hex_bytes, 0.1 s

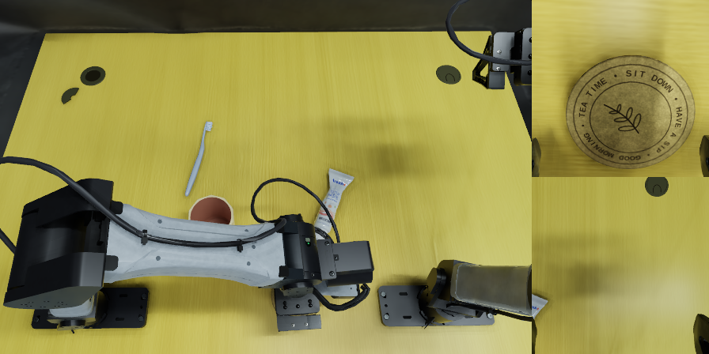R 352 411 360, -1 87 49, 100 1 0, 98. L 55 680 108, 8 100 1, 6 0 -100, 98. Camera 720, 0 90 43, 100 0 0

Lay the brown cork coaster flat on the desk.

80080080080080080000080880F820800800800000
